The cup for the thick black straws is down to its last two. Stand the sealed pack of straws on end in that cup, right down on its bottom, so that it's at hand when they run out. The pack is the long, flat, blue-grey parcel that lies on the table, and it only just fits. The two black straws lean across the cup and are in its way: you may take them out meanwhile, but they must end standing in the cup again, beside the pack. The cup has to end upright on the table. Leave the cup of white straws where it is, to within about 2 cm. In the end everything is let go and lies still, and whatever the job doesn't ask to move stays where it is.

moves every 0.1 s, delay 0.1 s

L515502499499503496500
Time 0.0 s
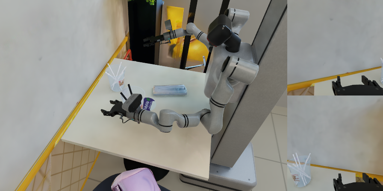C545 R499686573404530499500501600064e615672539 L453682418417527549551501586065e571673391

L530504498498506492500
L536506494497507491500
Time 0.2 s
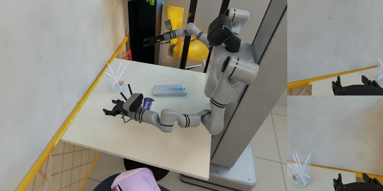C545 R499686573404530499500501600064e615672539 L457682419420530552554499584065e572672390

L521505495498504495500e509496479
L521504496498504494492e509494478
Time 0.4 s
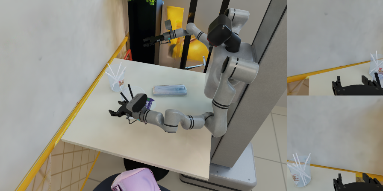C545 R499686573404530499500501600064e615672539 L464683418424536555558497582065e574672386

L530504495498506492492
L536504495497507491495
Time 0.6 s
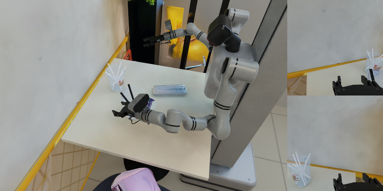C545 R499686573404530499500501600064e615672539 L469684418428540557560494579061e576671382

L522503497498504494500
L521503496498504495495
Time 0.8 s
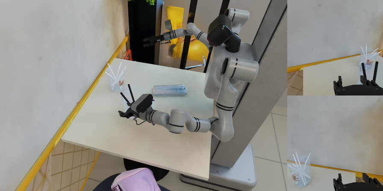C545 R499686573404530499500501600064e615672539 L475685418433545560563492577058e577670378

L531505497498506492495
L535505496497507491500
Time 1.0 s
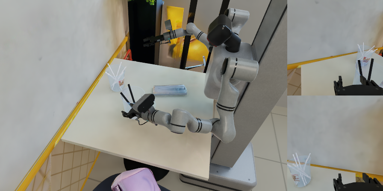C545 R499686573404530499500501600064e615672539 L480686417438548562566490575055e578669376

L535505499497508491495
L536506502496508491500
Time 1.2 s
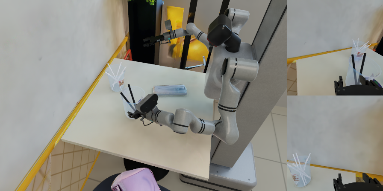C545 R499686573404530499500501600064e615672539 L488687417444553564569486571053e580667373

L530505502497506493500
L528506506496506493495
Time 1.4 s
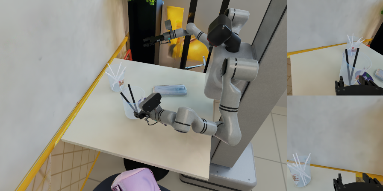C545 R499686573404530499500501600064e615672539 L495688418451558566572484568050e580666370

L531508511495507492500
L524506510496506495500
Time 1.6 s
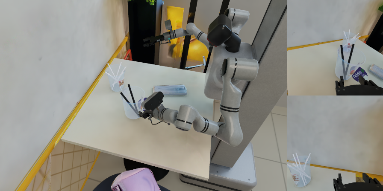C545 R499686573404530499500501600064e615672539 L501689420458562566574481565047e581665369

L520506513496505496494
L523508520495506495494
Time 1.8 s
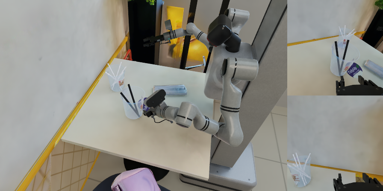C545 R499686573404530499500501600064e615672539 L505690422462565566576480562045e581665369

L518506516496506496500
L514505519495505498493
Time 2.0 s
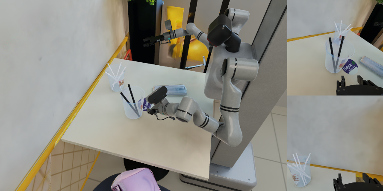C545 R499686573404530499500501600064e615672539 L510692426468569565578480560041e580665369

L514508526494505498494
L513506526495505498500
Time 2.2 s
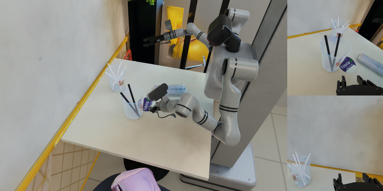C545 R499686573404530499500501600064e615672539 L513693431471572563579480558037e578665370

L509506526495504499494
L508507531494505500494
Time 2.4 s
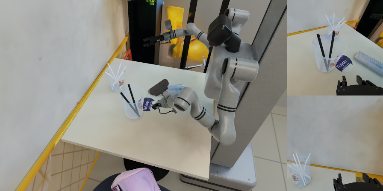C545 R499686573404530499500501600064e615672539 L516695436474575561580481557035e576666372

L508507534495505501500
L506506534495505501493
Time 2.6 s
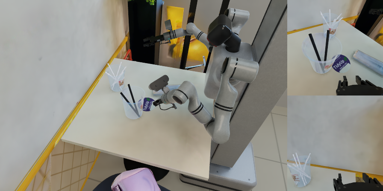C545 R499686573404530499500501600064e615672539 L517697443477577559582483555031e572667375

L506506534494505500494
L506506535494505501500
